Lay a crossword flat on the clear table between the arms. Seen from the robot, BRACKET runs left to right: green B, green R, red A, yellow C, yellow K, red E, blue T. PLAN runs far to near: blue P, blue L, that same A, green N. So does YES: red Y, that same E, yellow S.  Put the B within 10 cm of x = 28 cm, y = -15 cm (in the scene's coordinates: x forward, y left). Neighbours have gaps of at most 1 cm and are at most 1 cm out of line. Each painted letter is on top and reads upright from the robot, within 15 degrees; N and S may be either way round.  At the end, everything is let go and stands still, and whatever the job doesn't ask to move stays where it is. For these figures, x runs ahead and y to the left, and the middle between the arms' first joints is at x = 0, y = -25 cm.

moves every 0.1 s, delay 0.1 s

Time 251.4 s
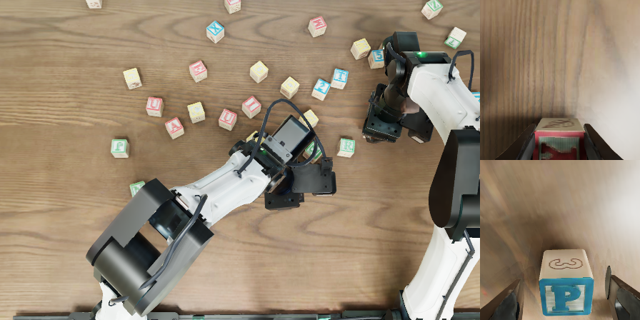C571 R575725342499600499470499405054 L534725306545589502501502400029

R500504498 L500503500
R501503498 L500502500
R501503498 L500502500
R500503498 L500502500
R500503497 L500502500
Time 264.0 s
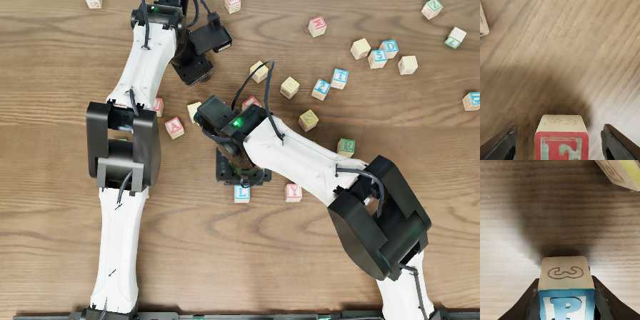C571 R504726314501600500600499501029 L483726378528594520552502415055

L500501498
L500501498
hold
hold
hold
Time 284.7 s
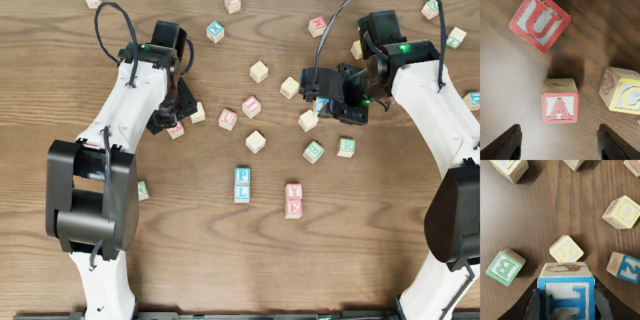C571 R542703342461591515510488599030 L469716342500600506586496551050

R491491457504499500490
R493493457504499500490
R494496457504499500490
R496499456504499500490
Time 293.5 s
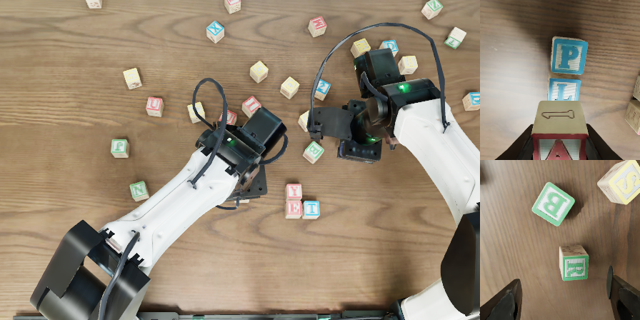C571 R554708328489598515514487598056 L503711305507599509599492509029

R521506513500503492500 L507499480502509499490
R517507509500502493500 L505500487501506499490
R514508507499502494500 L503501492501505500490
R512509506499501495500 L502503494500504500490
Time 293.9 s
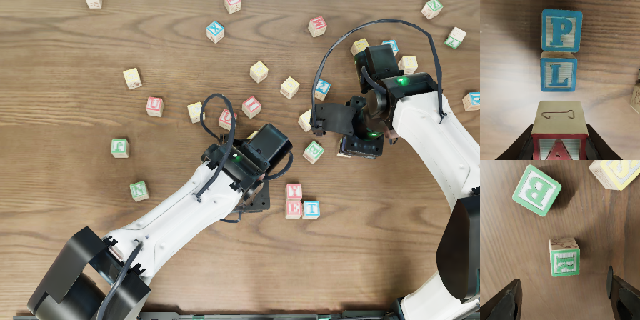C571 R556710330493599513515488598056 L505713300507599509600492504029

R511510506499501495500 L502505493499504501490
R511509506499501495500 L501508493498504502490
R511509506499501495500 L501511493498504503490
R510508507500501496500 L501511493498504503490
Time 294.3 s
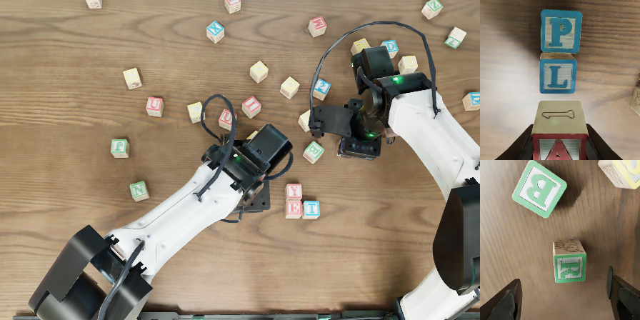C571 R556714329494599510515491598056 L505714300507599508600492504029

R510504507501501496500 L501508493498504502490
R510502507502501496500 L501505493499504502490
R510501507502501496500 L501503493499504501490
R510501507502501496500 L501503494499504501490
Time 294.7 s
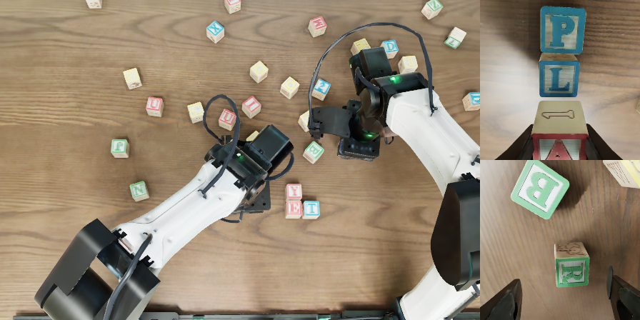C571 R557715330495599509515492599056 L505716300506600507600494504029

R510501506501501496500 L501503494499504501490
R510501506501501496500 L501502494499504501490
R508500506501500497500 L501502494500503501490
R506499504 L500502495
R503499503 L500501498
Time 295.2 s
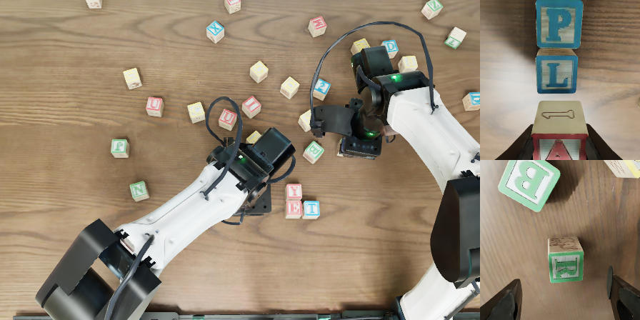C571 R558715331497600509516491598056 L505716299505600506600494502029

hold
L500498501
L500498501
L500498501
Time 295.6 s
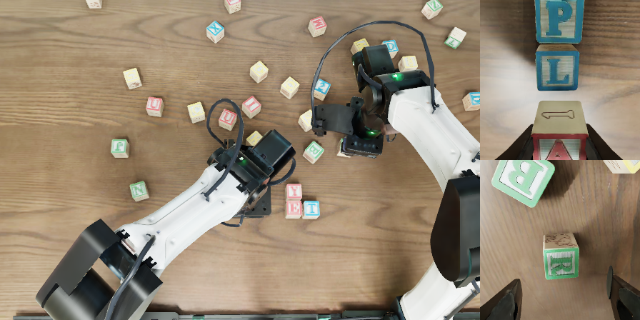C571 R559715331498600510515491598056 L505717298505600506600495501029

L500498501
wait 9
R501509499498501499500 L499507498497500501490
R502516499497501498500 L499513496495500502490
R502518498496501498500 L499517495494500503490
R502516497496501498500 L499521495493500504490
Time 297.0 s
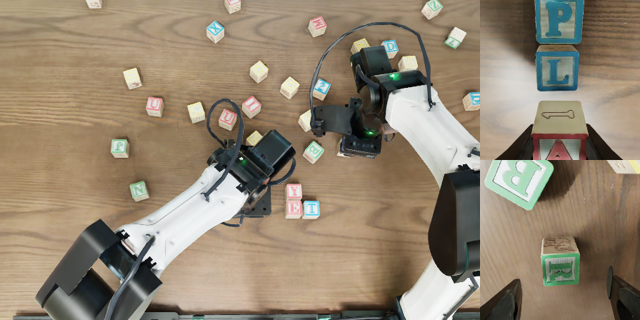C571 R559718332499600508515492599056 L505717298505600506600495501029

R501514497497500499500 L499522496493500504490
R500512498497500499500 L500519497494500503490
R500511497497501499500 L501517497495500502490
R500510497 L501515498496500502490
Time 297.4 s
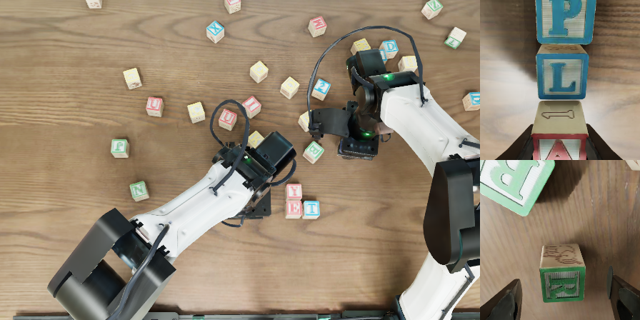C571 R560722331500600505515496599056 L505721298502600503600498501029

R500508499 L500516498496500502490
R500509499499500500500 L500517499496500503490
R500509498 L499516499496500503490
R500507496 L499514498496500503490
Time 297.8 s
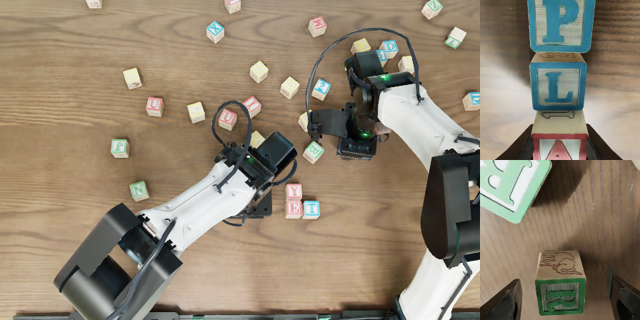C571 R559725332500600504515496599056 L505723298501600502600499501029

R500504496 L499510499497500502490
R500503496 L500509499
R500503496 L500509499
R500503496 L499509499
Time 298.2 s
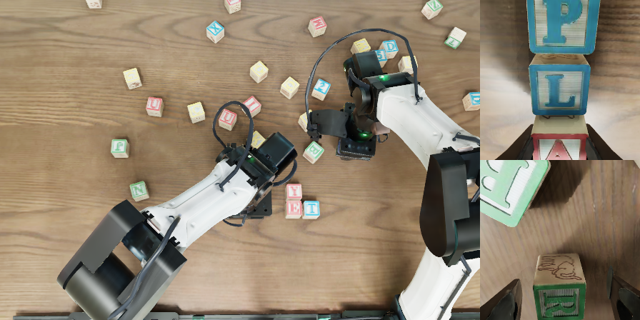C571 R559725332500600504515496599056 L505724298501600501600499501029

R500503496 L500506499
R500503496 L501502500
R500503496
R500503496
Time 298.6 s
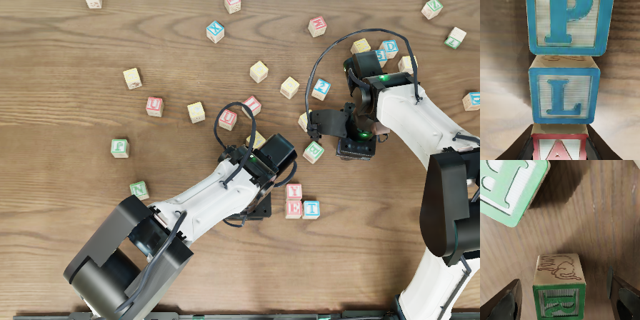C571 R559725332500600504515496599056 L505726298499600499600501501029

R500503496 L502499501
R500502497 L502499501
L502499501
L502499501
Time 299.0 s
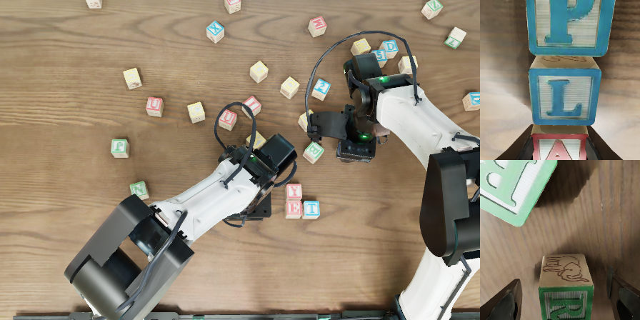C571 R560726331500600503515497599056 L505727298499600499600501501029

hold
hold
hold
R500500500499500500460 L500500500500500500523
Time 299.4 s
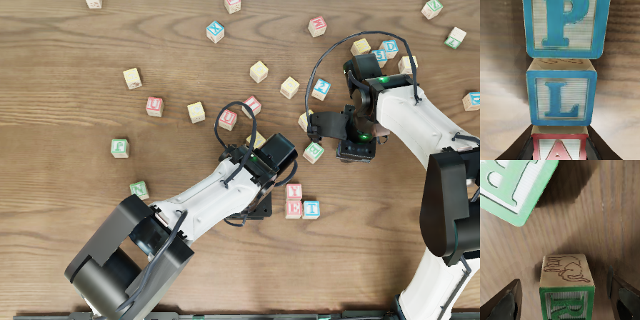C571 R560726331500600503515497599056 L505726298499600499600501501029

R500500500499501500460 L500500500500500500523
R500500501500500500479 L500500500500500500516
R500499501500500500486
R500499500500500500486
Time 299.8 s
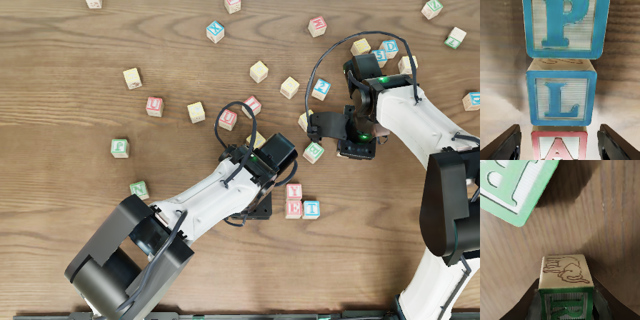C571 R560726331500600503515497599028 L505726298499600499600501501050

R500499501500500500486
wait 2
R500487502503500500490 L500490500502500498500
R500475502505500501490 L500480501504500496500
R499461503509500501490 L500468501506500494500
R499448506513500502490 L501458502509499492500
R488448507513499502490 L490460507507504494500
